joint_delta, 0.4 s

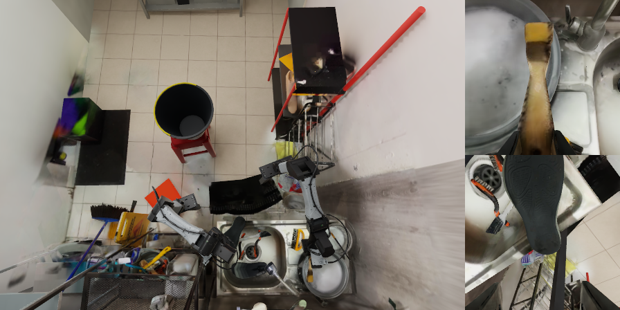R joints 37 90 97 -87 -4 98, 231 -122 241, 10 16 -98, -86 -47 -17, 49. L joints -5 99 77 -26 8 12, 468 245 172, 65 -20 -73, -32 -95 -4, 20. Camera 119 -26 1382, -20 8 -98, 37 93 0

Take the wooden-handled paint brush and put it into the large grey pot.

R497497502504495500501 L513653590531434409495
